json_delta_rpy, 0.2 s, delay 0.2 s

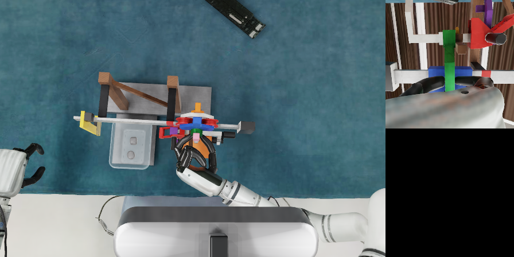R 367 4 271, 99 -5 -9, 5 100 -1, 14, tips 3 106 105, -9 118 135, -14 82 80, -29 82 69, -48 84 66. L 317 389 188, 28 -53 -80, 94 -2 34, 30, tips -4 96 113, 14 121 137, 14 82 75, 29 81 63, 47 85 58. Camera 218 13 1135, 19 0 -98, 0 -100 0

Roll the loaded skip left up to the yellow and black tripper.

{"right": {"position": {"x": -0.2, "y": -3.5, "z": -0.1}, "grip": 0.12}, "left": {"grip": 0.38}}
